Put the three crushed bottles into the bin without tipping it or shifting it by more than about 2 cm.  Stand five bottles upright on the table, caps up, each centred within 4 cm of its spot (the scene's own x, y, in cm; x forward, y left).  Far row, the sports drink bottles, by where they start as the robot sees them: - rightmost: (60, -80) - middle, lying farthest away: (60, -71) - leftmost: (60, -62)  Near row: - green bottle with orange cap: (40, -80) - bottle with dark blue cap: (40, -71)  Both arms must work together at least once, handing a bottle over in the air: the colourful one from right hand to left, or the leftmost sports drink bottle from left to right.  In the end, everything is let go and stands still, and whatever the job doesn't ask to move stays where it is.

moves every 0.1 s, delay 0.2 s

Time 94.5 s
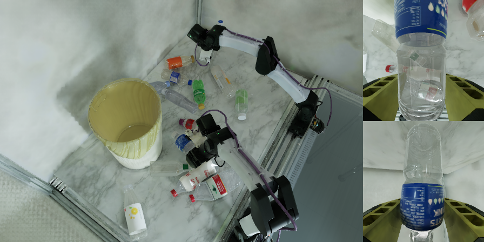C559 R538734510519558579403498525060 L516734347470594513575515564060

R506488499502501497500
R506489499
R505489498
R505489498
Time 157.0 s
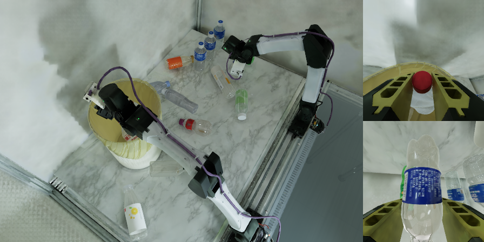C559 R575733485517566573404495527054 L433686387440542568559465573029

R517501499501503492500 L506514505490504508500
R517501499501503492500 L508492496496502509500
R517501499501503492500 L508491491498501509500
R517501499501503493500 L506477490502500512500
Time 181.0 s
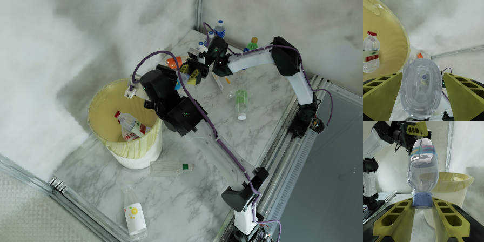C559 R503687404443487419418502557028 L481660381475545586535421551069

L500501499500500500488
L500502499499500499488
L500502499499500499488
L501502499499500499488
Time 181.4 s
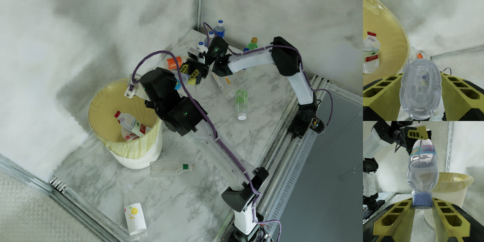C559 R503687404443487419418502557028 L481660381475544586535421551051

L501502499499500500488
L500502499499500500488
L500502499499500500494
L501502499499500500494
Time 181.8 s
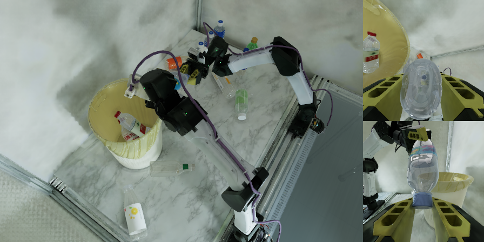C559 R503687404443487419418502557028 L481659381475544586535421551047

L501502499499500500494
L501502499499500500504
R500500501500500499530 L501502499
R500500500500500499530 L501502499
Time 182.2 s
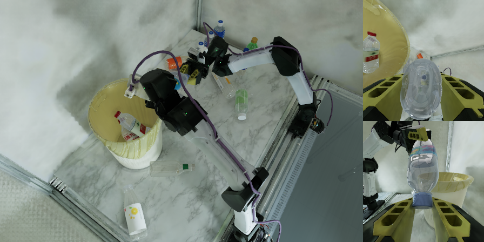C559 R503687404443487419418502557028 L481659381475544586535421551047

R500500500500500499517 L501502499
L501502499
L502502499
L501502499
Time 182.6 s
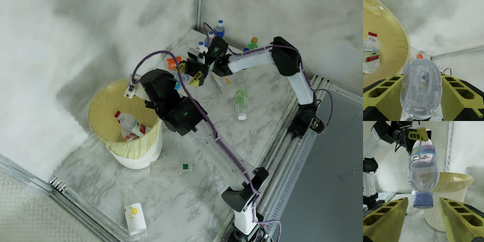C559 R503687404443487419418502557057 L481660381474544586535421551047

R507500508 L499498492500502499500
R514501516 L498493485501504499500
R520503526 L491485478502502503500
R525505533499500499500 L485476472503499506500
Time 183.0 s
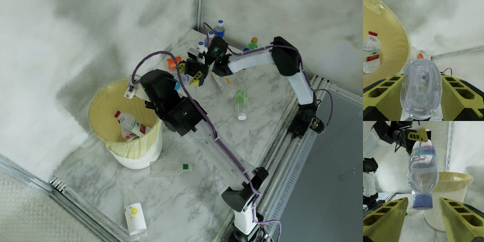C559 R503687405443487419418503558057 L481661381475545586534421551047

R524502530500501498500 L479450464506491517500
R523498522501502498500 L478427457509485526500
R521492519503506499500 L473428454505481532500
R518493521504510499500 L469429450502479536500
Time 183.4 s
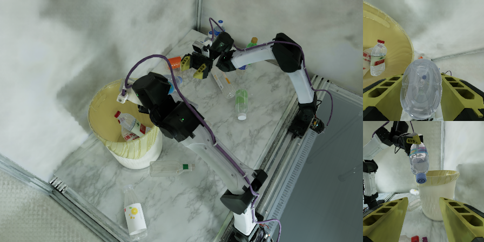C559 R508688417437487423422506562057 L474654373466541585537423552047

R513500521503510498500 L462458458492481532500
R507507519502509497500 L456490468483483526500
R502513513500506496500 L459523485472488521500
R500513509499504496500 L460553499463492515500
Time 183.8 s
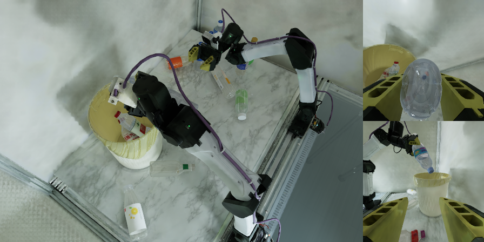C559 R514682422431489428428501569057 L465642363442531576548438562047

R497516501499499497500 L462573506457495510500
R495518494500495497500 L468578508455497508500
R496518494500495498500 L474576507455499508500
R496517496500496498500 L476572505456500508500
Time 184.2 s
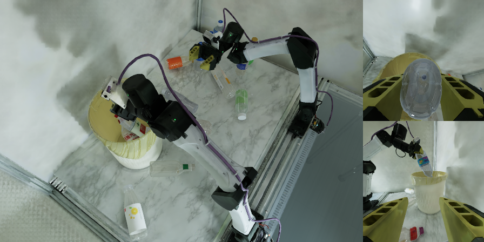C559 R514684423429490430429502571057 L452662366434549557549470582047

R496517498500496498500 L479570503459502506500
R496517498500496498500 L482570503462502503500
R496517498500496498500 L485564493469500498500
R496517498500496498500 L486557484477497495500
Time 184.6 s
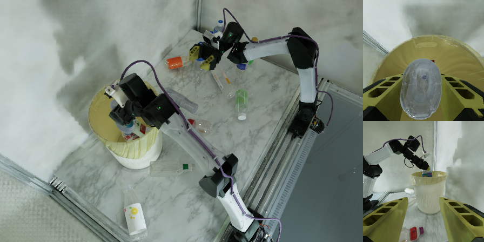C559 R514684423429490430429502571057 L446688371434566536553507585047

R496517498500496498500 L491538478486496495500
R497514498500496498500 L494523476493495496500
R499506497 L497513479496496498500
R501498497 L497498481499497500500
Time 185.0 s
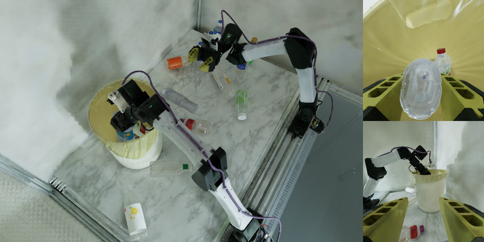C559 R513689423430492429428505570057 L444706370439576522554519582047

R501496498 L497479483502497504500
R500496498 L497467485504497506500
R500496498 L498478493503499504500
R500496498 L498492501501500502500
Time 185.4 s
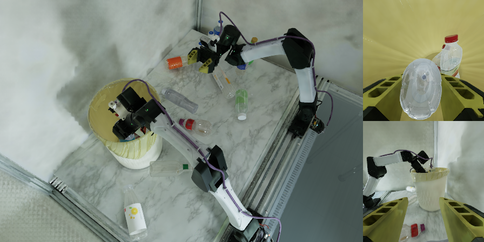C559 R513689423431492428428505569057 L445711368442579518553520582047

R500497498 L498497501500500501535
R500497498 L497496499500499501535
R500497498 L496496498500499501519
R500498499 L496496498
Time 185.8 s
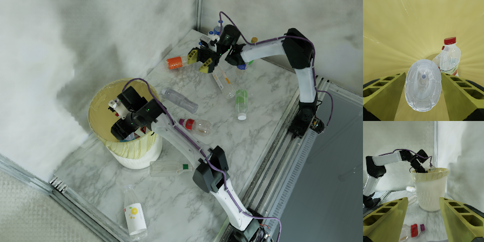C559 R513689423431492428428505569057 L445710368441578519553520582081

L496497498
L496498498
L497498498
L497499497
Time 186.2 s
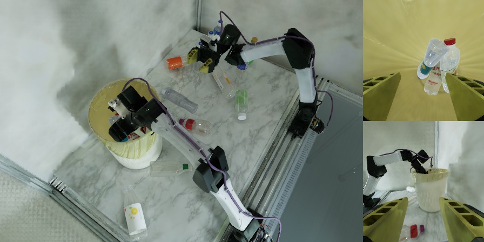C559 R513688423432491428427503568057 L444709368440578520553520582081

L497500497
L497500497
L497500497
L497500497
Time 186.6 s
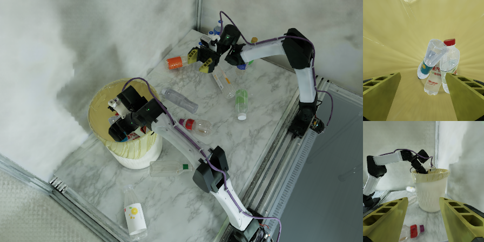C559 R513688423432491427427504568057 L444709368440578520553520583081

L497500497
L497501497
L498502497
L500503497
L500503497
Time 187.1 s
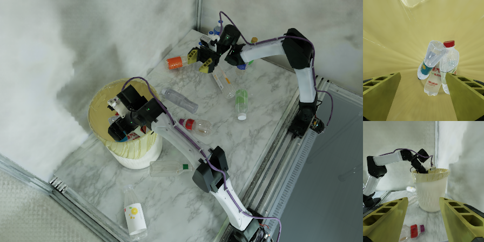C559 R513688423432491427427504568057 L444709368440577520553520583081

L501503497
L501502497
L505499492497499498500
L509496487495499496500
L513481486496499498500
L515467486498499501500
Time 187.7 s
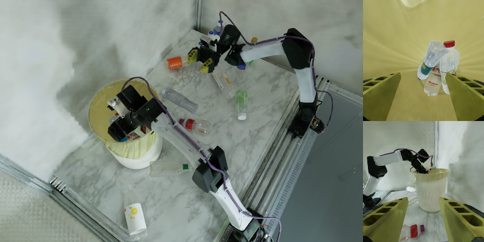C559 R513688423432491427427504568057 L444708368440578519553520583081

L520445486503500506500
L526423486507501510500
L525412493514501515500
L521404499520501519500
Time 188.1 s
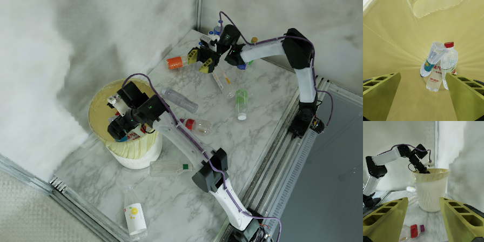C559 R513688423432491427427504568057 L446700365438576519552521583081

L514414496524501517500
L505430494525500514500
L501449491524499509500
L500457488524499506500
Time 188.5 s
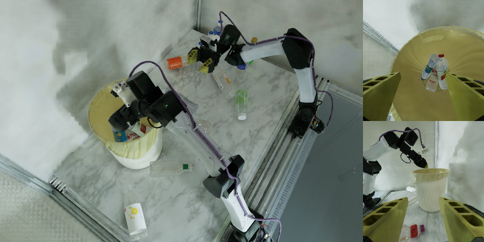C559 R513688423432491427427504568057 L452676364427561532550515585081

L500463488520498505500
L503464490518499505500
L506466494515500505500
L507471495512501504500
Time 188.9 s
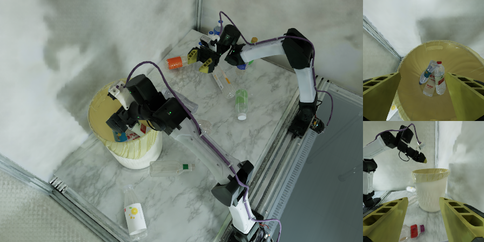C559 R513688423432491427427504568057 L450670361424554537547505588081

L504482500508500503500
L501493504504500501500
L501494504504500501500
L501494503504500501500
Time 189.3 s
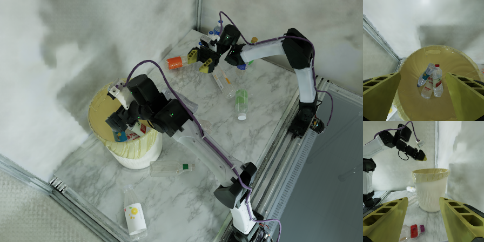C559 R513688423432491427427504568057 L450668361424552539547502588081

L500494502504500501500
L500494502504500501500
L500494502504500501500
L500494502504500501500
L500494502504500501500
L500494502503500501500
L501496501
L501497501
L502497501
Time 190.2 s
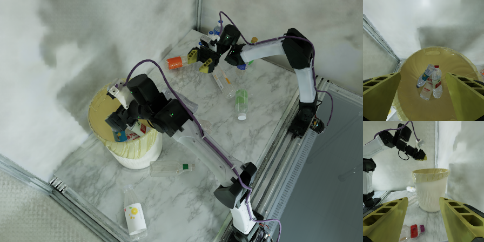C559 R513688423432491427427504568057 L450668362423551540547501588081

L502498500
L502498500
L502498500
L502498500
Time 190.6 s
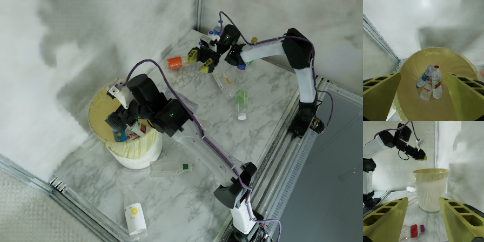C559 R513688423432491427427504568057 L450667362423550540547501589081

L502498500
L502498500
L502498500
L502498500
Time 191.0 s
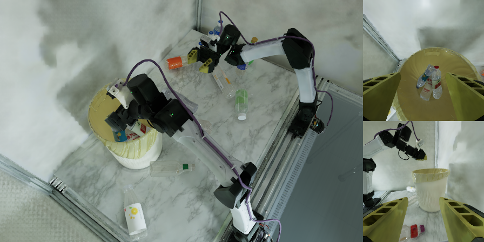C559 R513688423432491427427504568057 L450667362423550540547501589081

L502498500
L502498500
L502498500
L502498500
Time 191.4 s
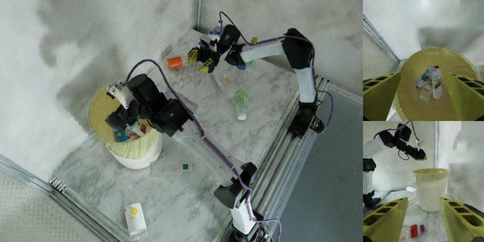C559 R513688423432491427427504568057 L450667362423550540546501589081

L502498500
L502499500
L502498500
L502498500
L502498500
L502498500
done
